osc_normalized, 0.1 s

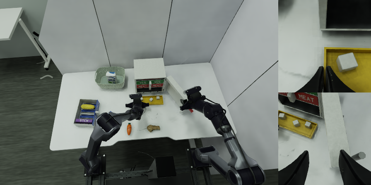R 279 -236 230, 62 25 -74, 37 -93 -1, 41. L 386 33 21, 68 -2 -74, -3 -100 0, 3. Camera -99 32 1038, 48 -1 -88, -7 -100 -2

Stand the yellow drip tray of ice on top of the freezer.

[0.000, 0.000, 0.000, 0.000, 0.000, 0.000, 0.20, -0.022, -0.003, 0.134, -0.005, -0.007, 0.000, 1.00]
